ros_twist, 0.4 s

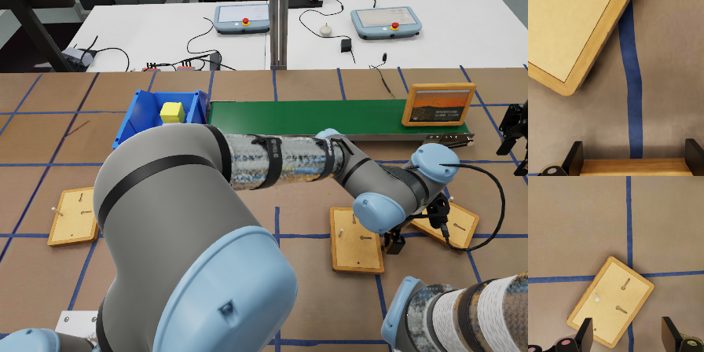R 378 -489 239, -20 0 -98, -98 0 20, 61. L 320 -279 7, -1 0 -100, -100 5 1, 88. Camera 3 -7 746, 56 4 -83, 2 -100 -4

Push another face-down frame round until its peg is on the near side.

right_twist: {linear: {x: 0.000, y: 0.000, z: 0.000}, angular: {x: 0.00, y: 0.00, z: 0.00}}
right_gripper: {position: 0.061}
left_twist: {linear: {x: 0.043, y: 0.180, z: 0.002}, angular: {x: 0.01, y: 0.00, z: 0.87}}
left_gripper: {position: 0.088}
